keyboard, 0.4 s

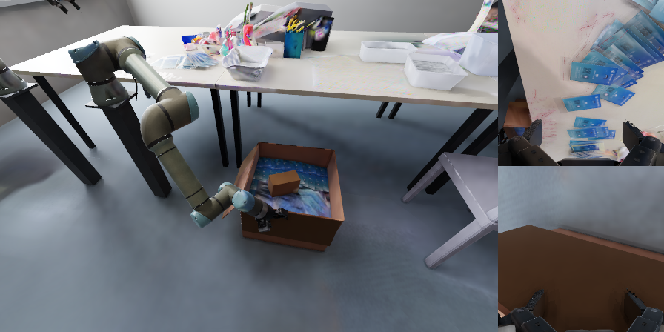R 123 880 485, 53 83 18, -85 53 7, 87. L -969 176 1376, 57 82 -8, 14 0 99, 87. Camera 450, -2 72 69, 100 2 0

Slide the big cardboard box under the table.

R> d1 r2 w5 L> x1
